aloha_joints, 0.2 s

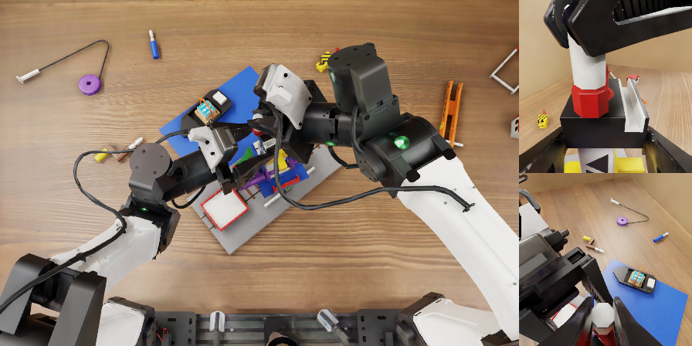R joints 29 81 71 -28 -34 -23, 307 28 295, 31 81 -50, 93 -36 0, 15. L joints -17 83 23 57 48 1, 300 26 222, 42 -91 -2, -91 -42 2, 51. Camera 29 21 890, 31 1 -95, -1 -100 -1
[-0.303, 1.447, 0.407, 0.997, 0.834, 0.018, 0.57, 0.501, 1.418, 1.246, -0.481, -0.594, -0.406, 0.17]

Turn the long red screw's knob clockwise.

[-0.303, 1.447, 0.407, 0.997, 0.833, 0.018, 0.51, 0.492, 1.458, 1.288, -0.487, -0.596, -0.410, 0.13]
